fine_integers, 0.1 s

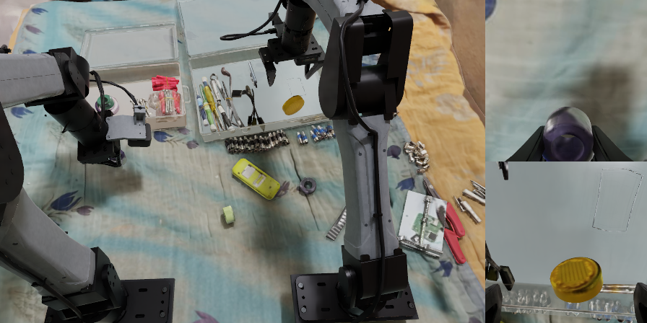R 473 -139 104, -1 0 -100, 22 -98 -1, 90. L 288 244 65, 5 -10 -99, -98 -19 -3, 31. Camera -61 -4 638, 50 -3 -87, -3 -100 2
47339,-13900,10382,-31171,-3466,185,8959,28808,24381,6548,23826,-19674,1656,3050

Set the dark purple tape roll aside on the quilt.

47345,-13900,10391,-31169,-3467,181,8924,28695,24669,6721,23900,-19920,1562,0
